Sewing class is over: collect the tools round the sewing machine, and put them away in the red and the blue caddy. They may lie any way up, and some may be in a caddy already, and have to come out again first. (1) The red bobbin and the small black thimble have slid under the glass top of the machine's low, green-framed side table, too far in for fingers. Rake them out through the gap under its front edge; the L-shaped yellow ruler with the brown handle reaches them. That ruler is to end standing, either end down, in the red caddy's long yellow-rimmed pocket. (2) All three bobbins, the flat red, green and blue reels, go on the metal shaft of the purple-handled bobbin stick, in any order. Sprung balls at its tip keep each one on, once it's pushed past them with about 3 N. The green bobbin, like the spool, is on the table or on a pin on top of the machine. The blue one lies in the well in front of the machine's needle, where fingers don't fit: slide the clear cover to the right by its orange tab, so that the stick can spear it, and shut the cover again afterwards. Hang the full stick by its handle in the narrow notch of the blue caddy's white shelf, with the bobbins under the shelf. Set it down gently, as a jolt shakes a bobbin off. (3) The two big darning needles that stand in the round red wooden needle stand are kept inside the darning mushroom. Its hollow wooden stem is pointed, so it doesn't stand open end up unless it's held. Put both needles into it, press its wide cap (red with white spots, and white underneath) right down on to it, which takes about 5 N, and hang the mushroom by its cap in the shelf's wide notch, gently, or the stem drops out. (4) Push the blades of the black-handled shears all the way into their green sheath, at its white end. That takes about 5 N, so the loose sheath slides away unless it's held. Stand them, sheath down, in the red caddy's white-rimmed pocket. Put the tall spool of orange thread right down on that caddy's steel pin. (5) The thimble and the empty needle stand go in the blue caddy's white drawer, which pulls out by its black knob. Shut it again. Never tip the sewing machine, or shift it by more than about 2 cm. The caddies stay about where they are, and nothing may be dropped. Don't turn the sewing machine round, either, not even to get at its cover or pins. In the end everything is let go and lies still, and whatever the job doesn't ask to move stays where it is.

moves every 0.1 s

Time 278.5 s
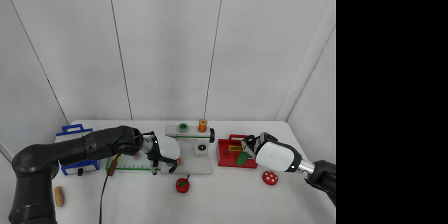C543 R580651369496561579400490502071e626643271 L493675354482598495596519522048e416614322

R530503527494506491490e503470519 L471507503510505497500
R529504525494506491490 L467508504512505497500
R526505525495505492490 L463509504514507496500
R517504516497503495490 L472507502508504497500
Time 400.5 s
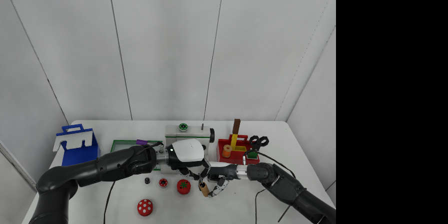C543 R535693343438540433432516572025e610650293 L527664343536592487591468525005e422637322

hold
L501507500
L503513501501500498500
L505519499
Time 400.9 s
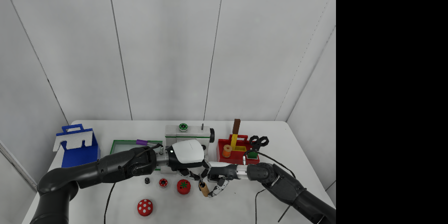C543 R535693343438540433432516572025e610650293 L528666343538592489591466524005e423639321

L506522499
L506521498
L506517499
L505513499
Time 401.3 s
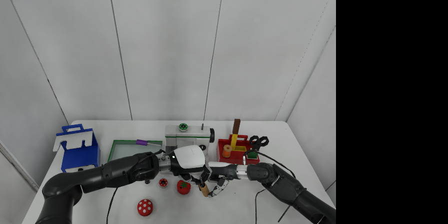C543 R535693343438540433432516572025e610650293 L529672343538592489591466524005e425643320

L504508499
L503507499
L503507500
L503509500
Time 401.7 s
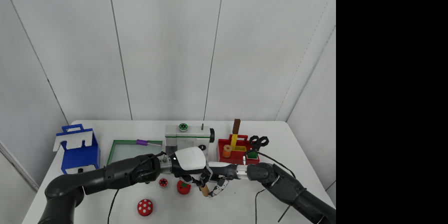C543 R535693343438540433432516572025e610650293 L530675343538592489591466524005e426644320

L503509500
L503509499
L502506499
L502503499
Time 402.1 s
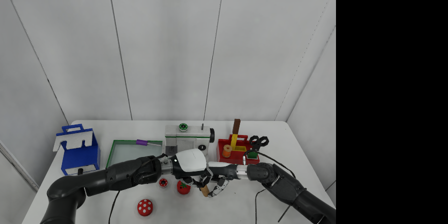C543 R535693343438540433432516572025e610650293 L531677343538592488591466524005e427646320

hold
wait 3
L500501500500500500523
L500500500500500500523
L500500500500500500512
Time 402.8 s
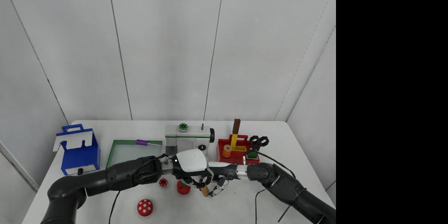C543 R535693343438540433432516572025e610650293 L531677343538592488591466524015e427646320

L500501500499500501506
L500501500500500501505
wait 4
L491490500499498501500
L482481501498497501500
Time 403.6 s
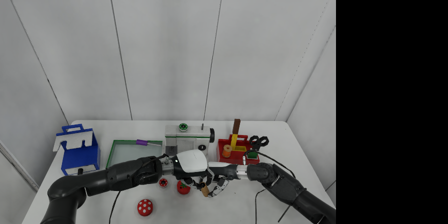C543 R535693343438540433432516572025e610650293 L531677341537592486591467525016e426645320

L471487500496495501500
L462498505494491502500
L458508503493490504500
L458512501492490504540
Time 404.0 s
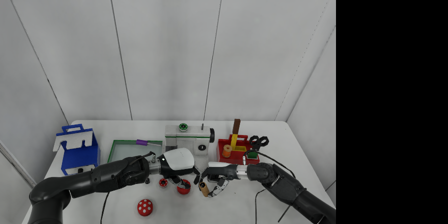C543 R535693343438540433432516572025e610650293 L519675341536592483589472536025e416643316

L458513500492490503540
L459514500493491503540
L460515500493491503531
L460516500492491503518
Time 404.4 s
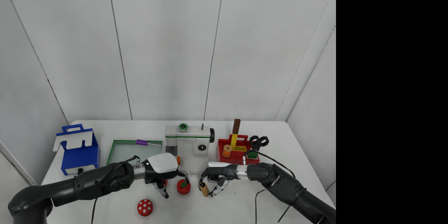C543 R535693343438540433432516572025e610650293 L505681340535591477585479548075e405644310

L461516501492491503507
L461518501493491503500e476507477
L462519501493491502500e477507476
L465520499493491502500
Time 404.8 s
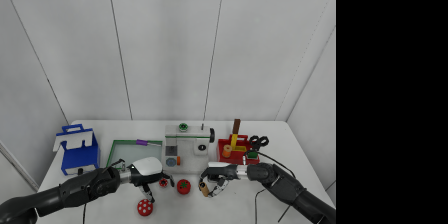C543 R535693343438540433432516572025e610650293 L492687340535589472580487558077e397645303

L465521498493492502500
L468520499494492502500
L471518500495493502500
L477515500495494502500
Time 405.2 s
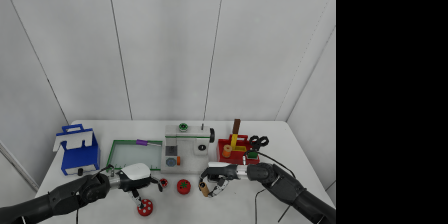C543 R535693343438540433432516572025e610650293 L482694339535588468576494565077e392646297

L484509501497496501500
L487507501498497501500
L489507501498497501500
L489507501498497501500
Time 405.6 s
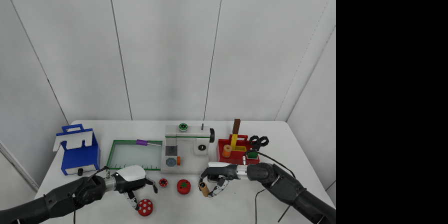C543 R535693343438540433432516572025e610650293 L478697339535587466573497568078e390646295

L490506501
L491505500499498500500
L491505500499497500500
L491505500498497501500
